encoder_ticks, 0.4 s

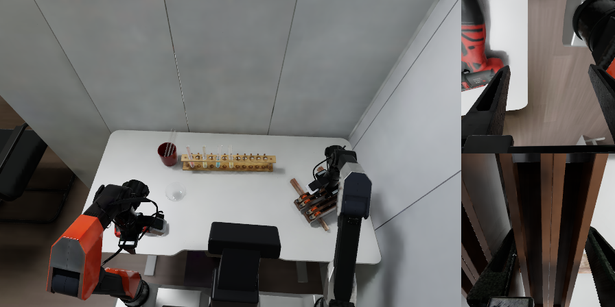R joints -8 137 -109 57 4 -126, 424 -351 46, 0 1 -100, 85 53 1, 50. L joints -7 81 -59 73 0 78, 124 313 183, -15 2 -99, -98 -12 15, 70. Camera -92 4 1042, 56 3 -83, 8 -100 1
1959,3611,808,2694,2094,610,50,1967,2965,1376,2879,2049,2931,70

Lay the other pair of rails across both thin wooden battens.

1957,3604,751,2763,2090,610,49,1967,2965,1376,2879,2049,2931,70
